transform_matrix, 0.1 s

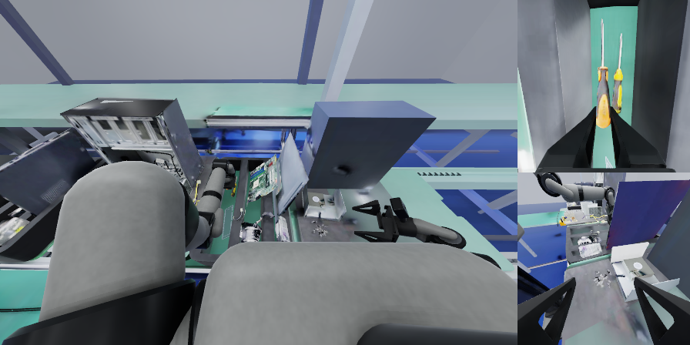R 291 -266 137, 32 88 -34, 94 -34 0, 90. L 572 245 -38, 32 7 -95, 0 -100 -8, 22. Base. Camera 63 62 603, 70 1 -72, 1 -100 -1
right matrix: 0.113 0.940 0.321 0.291 0.325 -0.340 0.882 -0.266 0.939 0.005 -0.344 0.137; gripper: 0.090
left matrix: 0.949 -0.001 0.316 0.572 -0.026 -0.997 0.074 0.245 0.315 -0.078 -0.946 -0.038; gripper: 0.022
base: 0.000 0.000 0.000

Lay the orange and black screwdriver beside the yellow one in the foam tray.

right gripper: 0.089
left matrix: 0.951 -0.002 0.309 0.575 -0.030 -0.996 0.084 0.245 0.308 -0.089 -0.947 -0.045; gripper: 0.007
